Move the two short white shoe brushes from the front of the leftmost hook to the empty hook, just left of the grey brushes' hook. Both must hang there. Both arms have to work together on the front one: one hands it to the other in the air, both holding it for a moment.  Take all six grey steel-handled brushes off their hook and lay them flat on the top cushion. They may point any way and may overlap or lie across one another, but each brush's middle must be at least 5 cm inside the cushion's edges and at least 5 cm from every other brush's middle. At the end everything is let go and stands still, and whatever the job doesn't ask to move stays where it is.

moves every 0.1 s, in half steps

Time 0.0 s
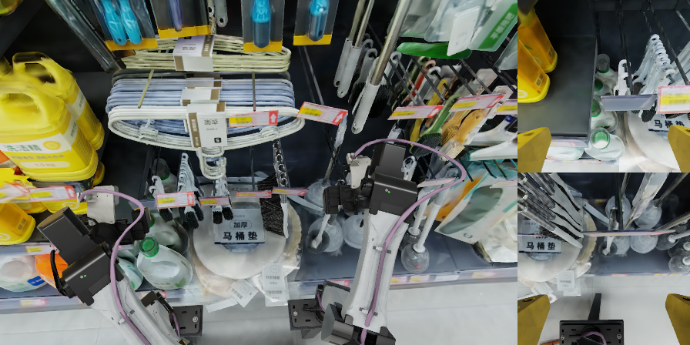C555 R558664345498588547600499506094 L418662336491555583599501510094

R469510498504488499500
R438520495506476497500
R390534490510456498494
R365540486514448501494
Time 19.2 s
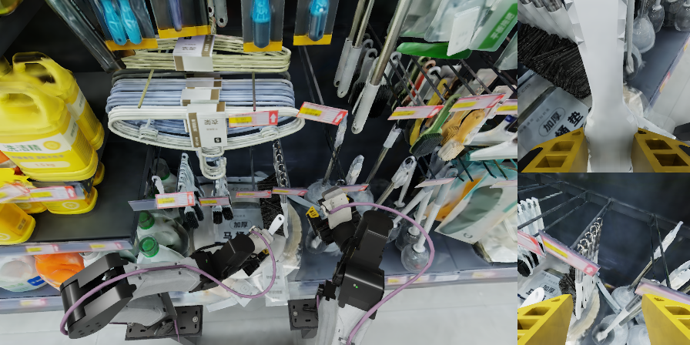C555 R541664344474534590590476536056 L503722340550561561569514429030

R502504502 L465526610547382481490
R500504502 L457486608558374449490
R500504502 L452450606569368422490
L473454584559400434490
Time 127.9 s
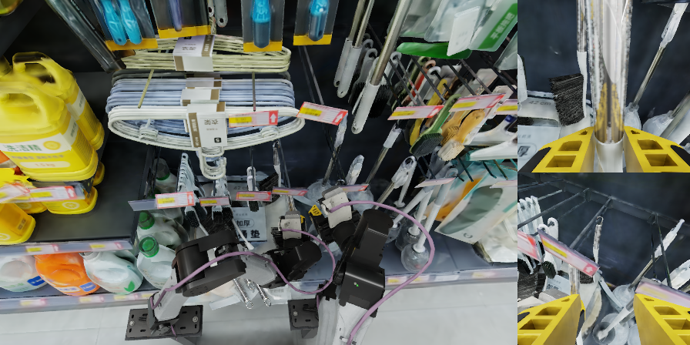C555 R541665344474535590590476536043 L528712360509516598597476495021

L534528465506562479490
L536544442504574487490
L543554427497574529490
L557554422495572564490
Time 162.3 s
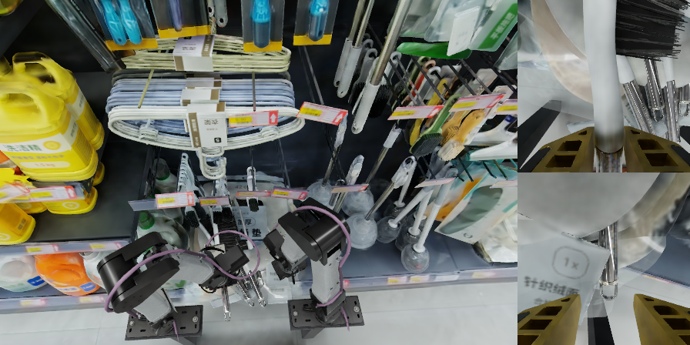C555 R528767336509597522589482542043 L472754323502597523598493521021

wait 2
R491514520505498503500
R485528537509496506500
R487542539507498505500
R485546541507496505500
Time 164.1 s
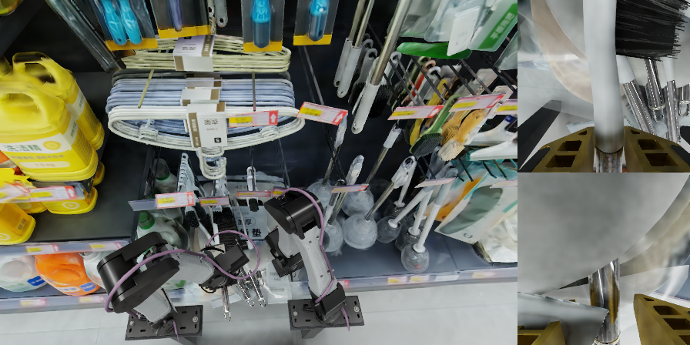C555 R529780342510597522589482541043 L472754323502597523598493521021

R496502499
hold
hold
hold
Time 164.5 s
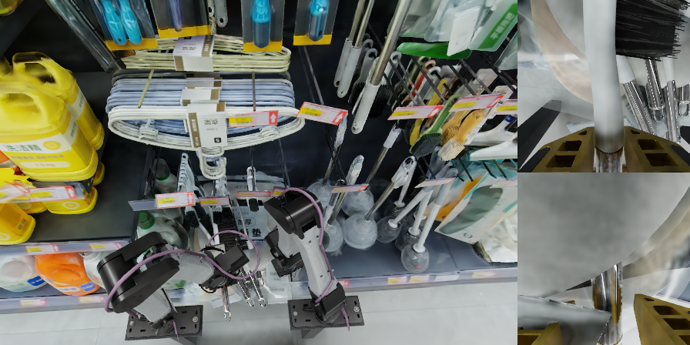C555 R529780342509597522589482541043 L472754323502597523598493521021

hold
R500500498498500498460
R502500498498500498460
R502500498498500498478
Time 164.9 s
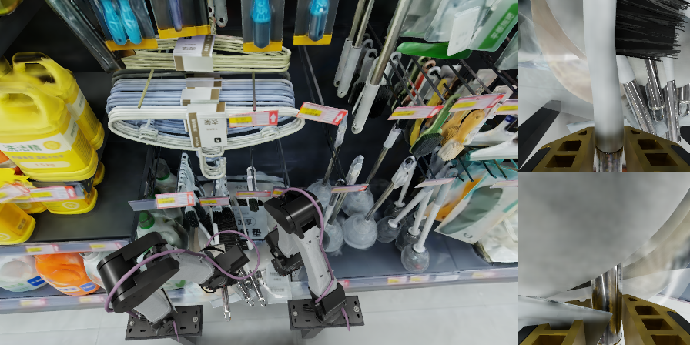C555 R528780342509597522589483541021 L472754323502597523598493521021

R502500500500500500480
R500500500500500500480
R500500500500500500480
R499490496500500502490
R497480496501500506490
R493472497501500508490
R486466503504500509490
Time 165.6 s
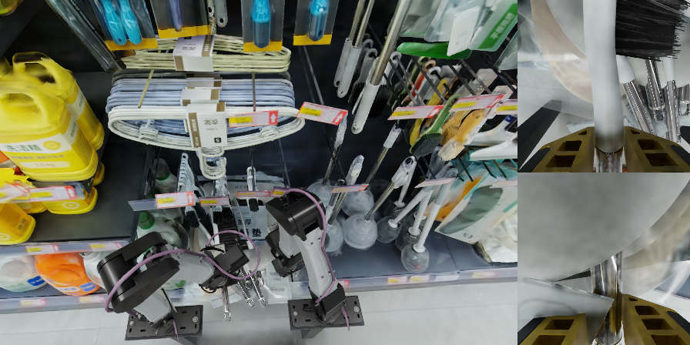C555 R529778340508598520589484542021 L472754323502597523598493521021

R481472506505504505490
R474478505502510502490
R458480514507506503490
R446480526511500506490
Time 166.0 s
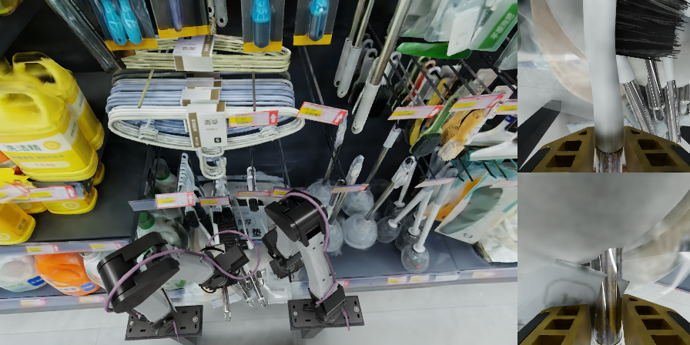C555 R525777338508598518589485543021 L472754323502597523598493521021

R456482528514502508490
R473484527513504506490
R486486523511504504490
R488486523511504504490
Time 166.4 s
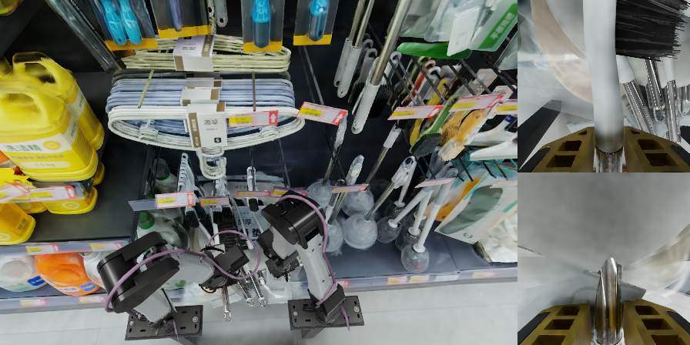C555 R523776339507598518589486543021 L472754323502597523598493521021

R488486525511504504490
R487486527513504504490
R488488525511504504490
R491492520509502502490
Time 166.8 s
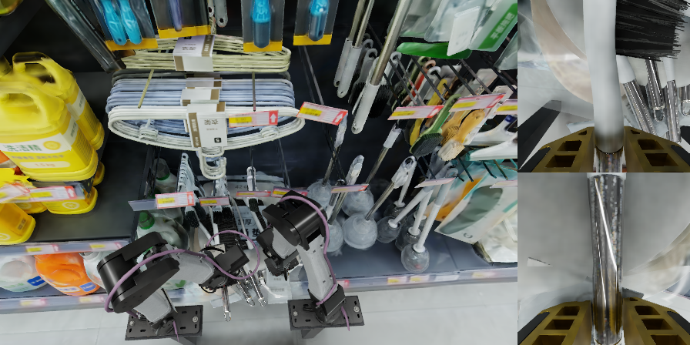C555 R522775341505598521590486542021 L472754323502597523598493521021

R496496513506502501490
R498498509
R499498504
hold
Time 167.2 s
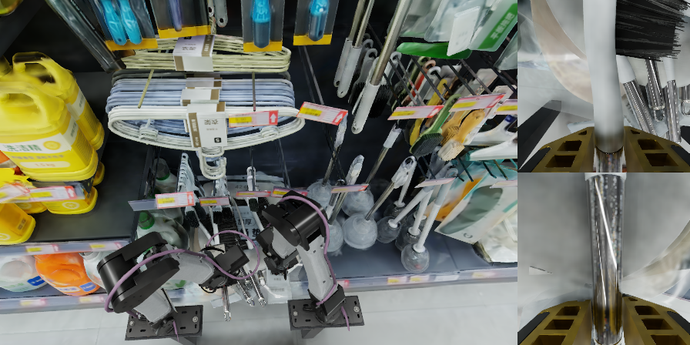C555 R521775342505597523590485540021 L472754323502597523598493521021

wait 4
R499508494494498501490
R498514488488500500490
R496520489488500500490
R497526484486500499490
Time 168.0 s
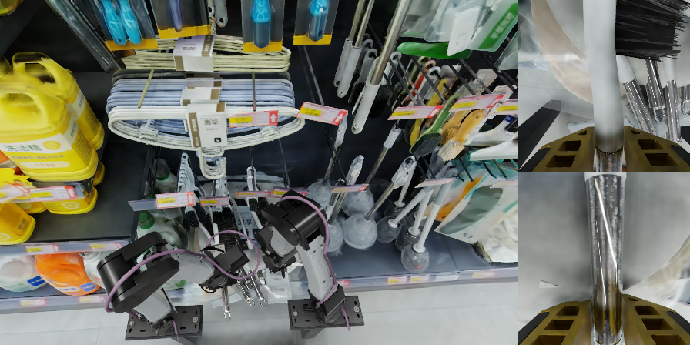C555 R519775344504597524590486540021 L472754323502597523598493521021

R506526477483500497490
R507522474485500497490
R508516476487498498490
R508516476487498498490
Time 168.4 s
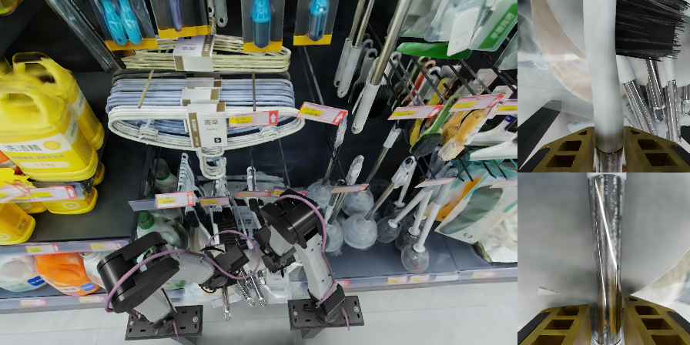C555 R519776344505597522590486540021 L472754323502597523598493521021

R508516476487498498490
R508516476487498498490
R508512478489500498490
R506506487494500499490
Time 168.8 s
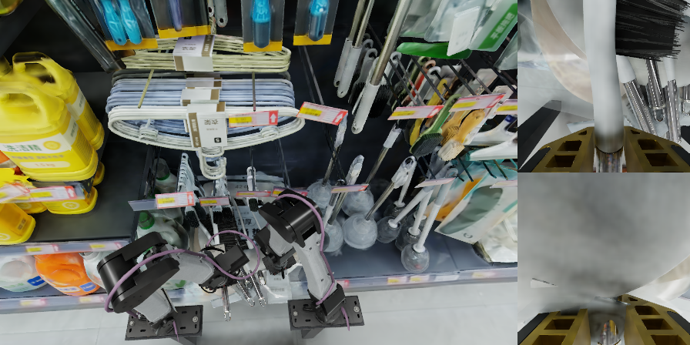C555 R520777341506598518590487541021 L472754323502597523598493521021

R503502493
R501502496
R501502496
R503502495
R503502495
R504502497
R504500497
R502500498
hold
R501500496
hold
R504500497498500498515
R502500498498500498515
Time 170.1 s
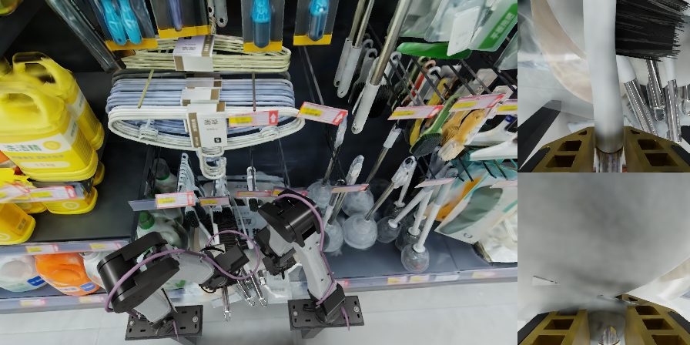C555 R520778341505598518590488541028 L472754323502597523598493521021

R502500500500500500514
hold
hold
hold
R504480489497500496500
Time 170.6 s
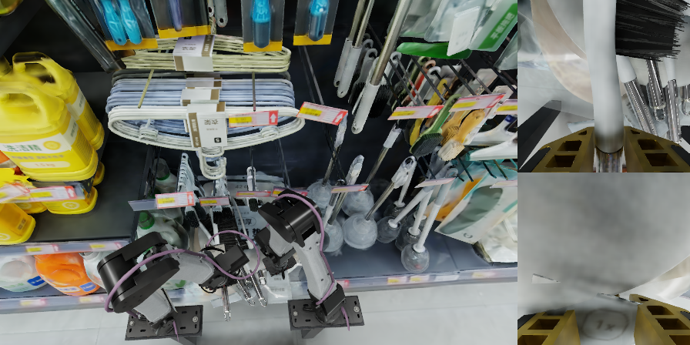C555 R520778341506598517590488541035 L472754323502597523598493521021

R508462478493500495500
R512430486510502500506
R510408500530504507506
R510408498537502512509
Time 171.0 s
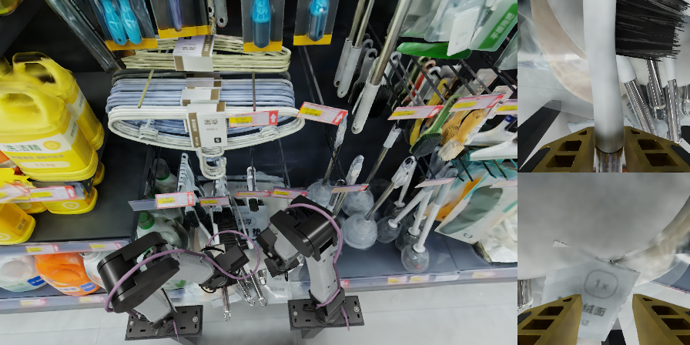C555 R521767338503597523590488541042 L472754323502597523598493521021

R508416497537500514506
R504448501526500509500
R503472506515502503500
R504492509508504499500
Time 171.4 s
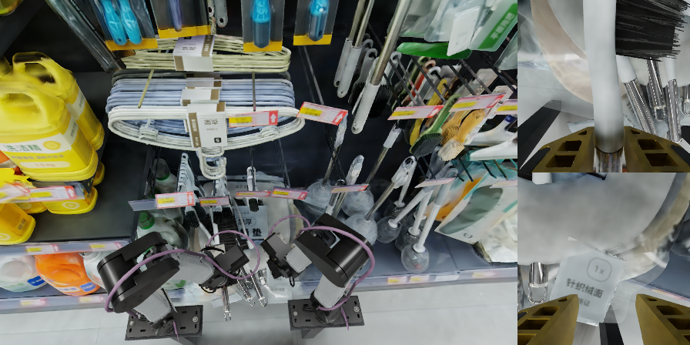C555 R522759337496594534591489541046 L472754323502597523598493521021

R503496508506504497500
R503496508506504497500
R503496508506502497500
R503496508
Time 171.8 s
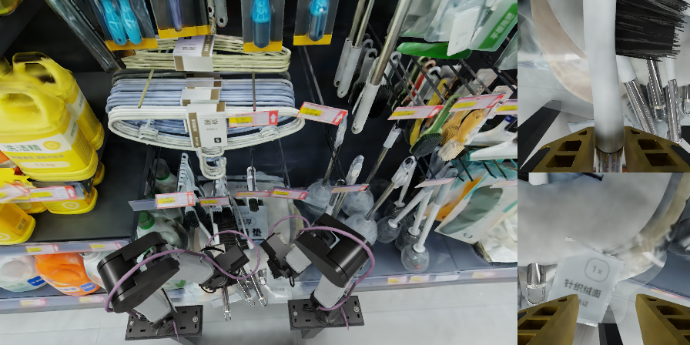C555 R522759337498594535591487540046 L472754323502597523598493521021

R501496506
R499498504
R498498502
R496498503
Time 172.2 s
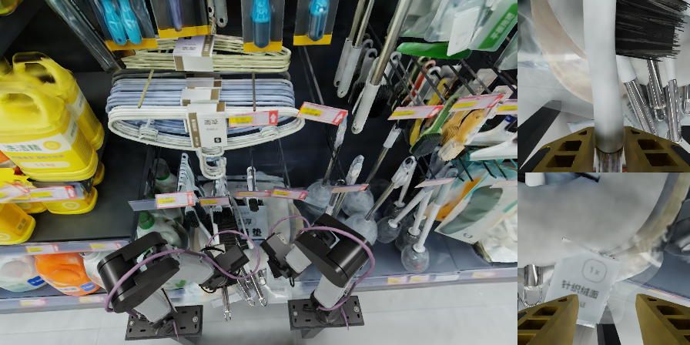C555 R522759338499593536591486539046 L472754323502597523598493521021

R496498503
R496498503
R496498503
R496498503
hold
R496498503
R496498503
R514482485483508509500
R533468468468514516500
R544430463464528535500
R549410454460532546500
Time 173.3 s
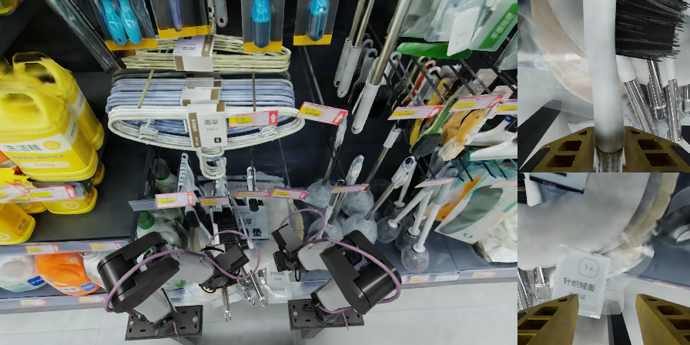C555 R527750339491594533597500526046 L472754323502597523598493521021

R545386457476530555500 L531504515503490493490
R537374459489524559500 L562506527506480487490
R527360469513506548500 L588510539509474482490
R515350483533492537500 L606508546512472477490
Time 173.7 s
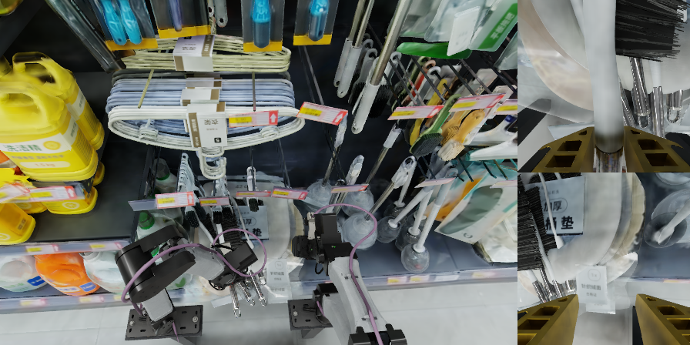C555 R537726342476585547597523507046 L479756326503597524595491528021

R501338496552472515500 L606508546514470477490
R495330505563462499500 L604508544512470479490
R491324506568458483500 L599510543513470481490
R493320507572460472500 L597510543511472482490
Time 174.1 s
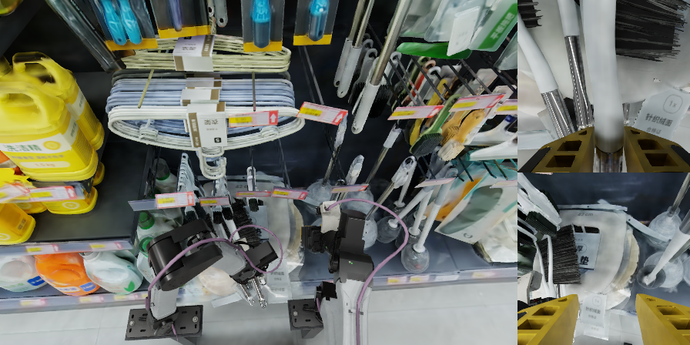C555 R540698344473565571596515523046 L496759333508595529590481539021

R492320501574458462500 L593512542511472482490
R489322498576458451500 L590514538511474484490
R493350493561472458500 L573524531510482486490
R497376492549484469500 L555534524508490490490
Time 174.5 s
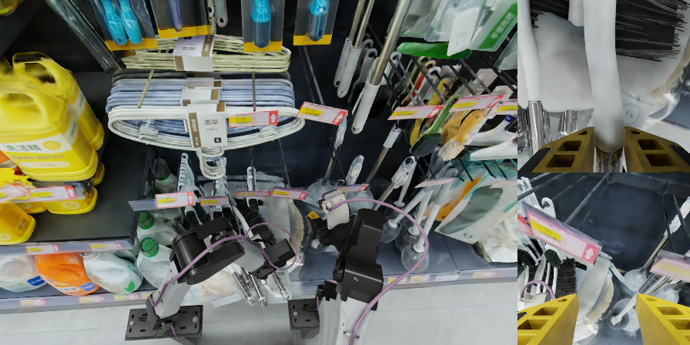C555 R542672344474543587593485535046 L510762338511594533584473547021

R497424496529490482500 L534544518507496493490
R496458501519492490500 L525548516507498493490
R490478502511490496500 L514542510506500497490
R490482502508492497500 L505534505502500500490
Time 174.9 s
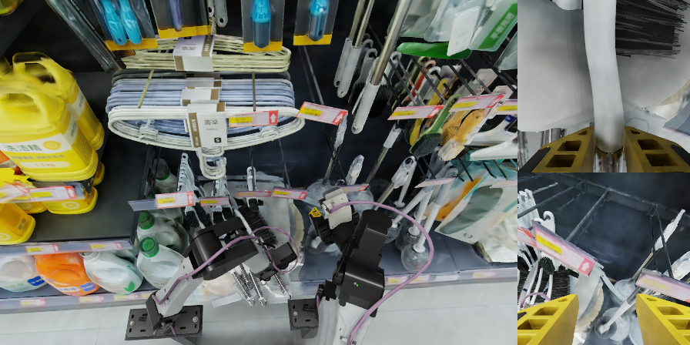C555 R542667344476538589591478534046 L511771339511594534583473548021

R492482501508494499500 L505518505
R494482501508494499500 L505506505
R494484503508494499500 L505500505
R494486501506496499500 L505500505
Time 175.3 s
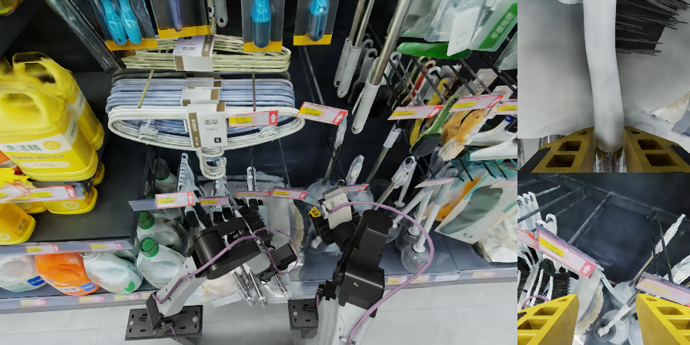C555 R542666344474536590591477535046 L511772339511594533584473548021

R496490503 L505500503
R500494500 L503500504
R500498500 L503500504
hold
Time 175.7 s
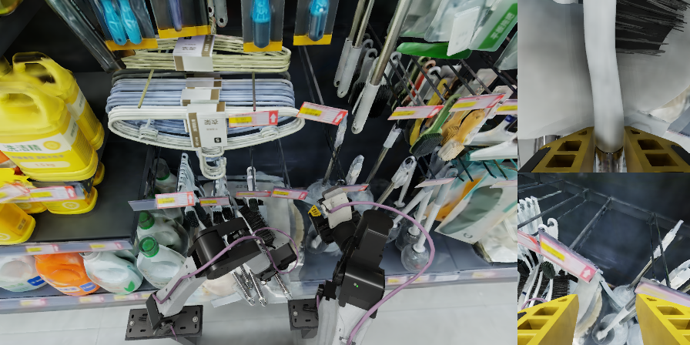C555 R541664344474535590590476536046 L512772340512593534583472548021

R500504500
R502504502
R502504502
R502504502
R502504502
R502504502
R502504502
R502504502 L500500498500500500514
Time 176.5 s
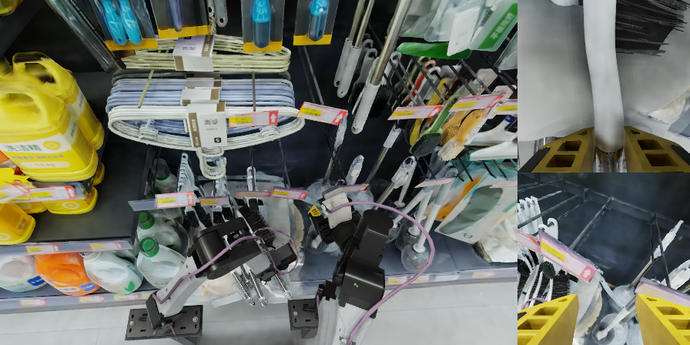C555 R541664344474535590590476536046 L512772340511593535583472548021

R502504502 L500500498500500500512
R502504502 L500500500500500500511
L499502496
L499502494
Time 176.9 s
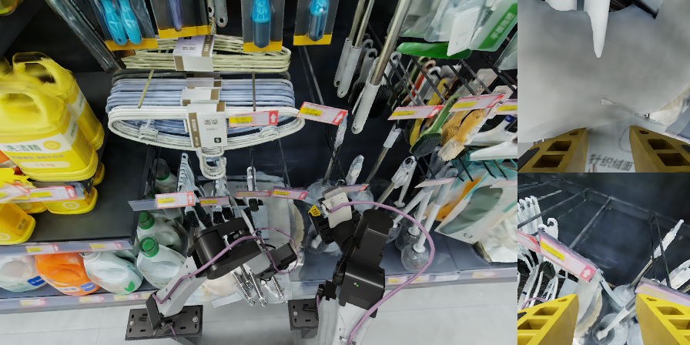C555 R542664344474535590590476536046 L512772340511593536583471548033

L499502494
L492484487496500503500
L486464480495500507500
L477438484505514517508
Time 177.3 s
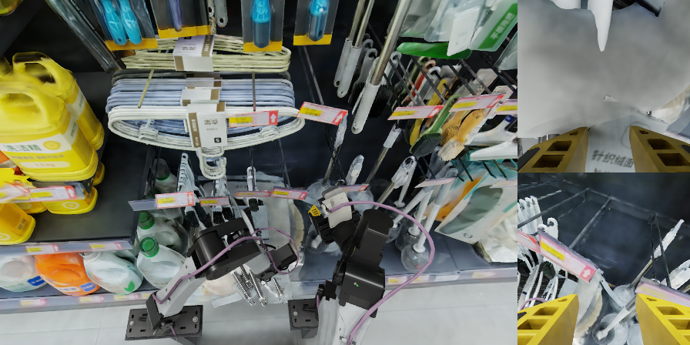C555 R542664344474535590590476536046 L512770339510593535584473547034

L470416489515528528508
L461406497528542540517
L449410497534552551513
L437412499540560562521
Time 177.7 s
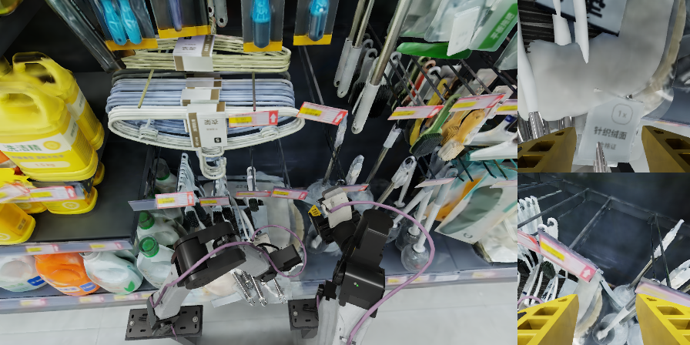C555 R542664344474535590590476536046 L510757339506589546594480527056

L430408505544566571514
L447420500536552552516
L466432494526536532509
L477458494515520517505
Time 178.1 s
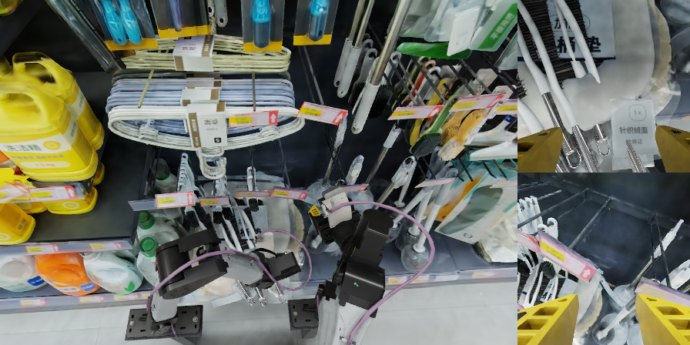C555 R542664344474535590590476536046 L506745338502581559600497501074

L481476497508510511500
L482488501504504509500
L484492501503502508500
L484492501503502506500
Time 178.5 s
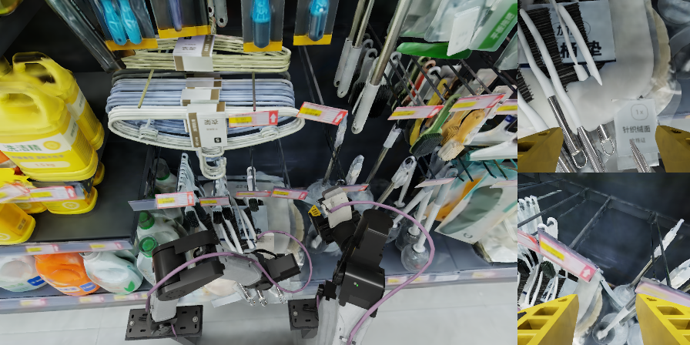C555 R542665344474535590590476536046 L505744338501580560600500499074

L486492501
L488492500
L494492501
L498496500
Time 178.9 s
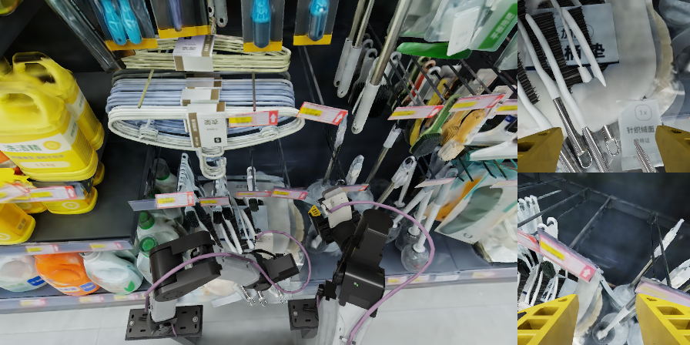C555 R542665344474535590590476536046 L504743338501579561600501498074

hold
hold
hold
hold
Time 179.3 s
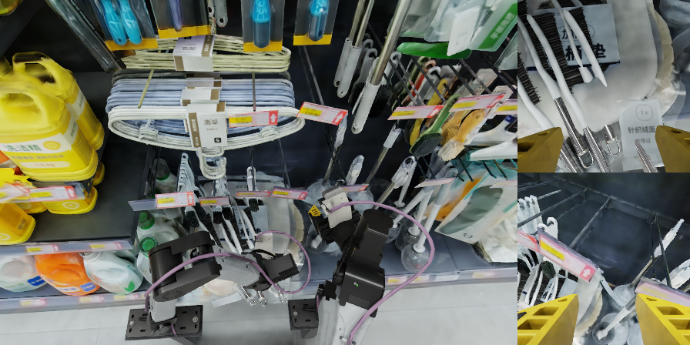C555 R542665344474535590590476536046 L503743338500579561600501498074

hold
hold
hold
hold
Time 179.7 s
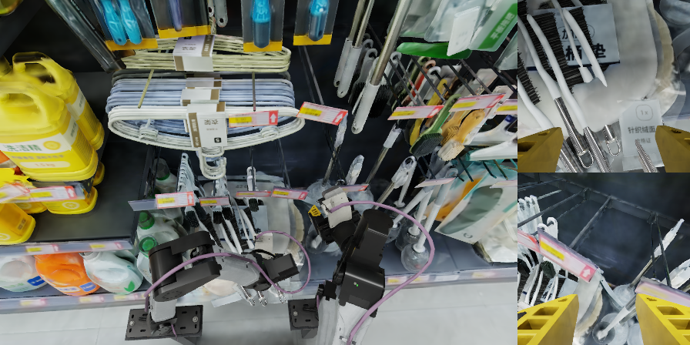C555 R542665344474535590590476536046 L503743338500579561600501498074

hold
hold
hold
hold
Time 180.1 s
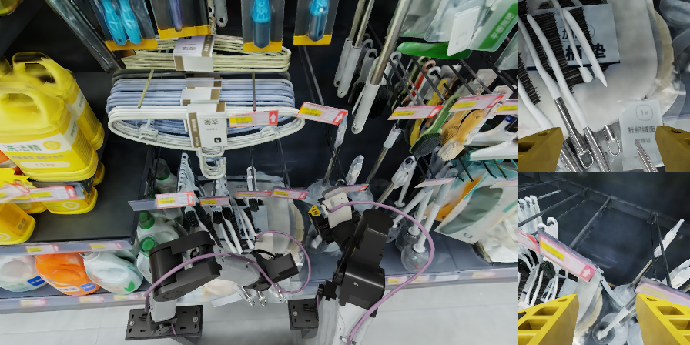C555 R542665344474535590590476536046 L503743338500579561600501498074

hold
hold
hold
